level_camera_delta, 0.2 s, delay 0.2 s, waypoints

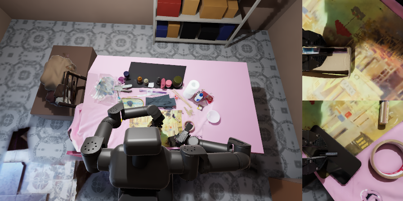R 232 1253 87, 0 100 0, 80 0 -59, 23. L 58 1272 214, 0 100 0, -70 0 72, 18. Camera 1295, 0 94 33, 100 0 0

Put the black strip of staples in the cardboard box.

R499512500500500500499 L501498498500502500505
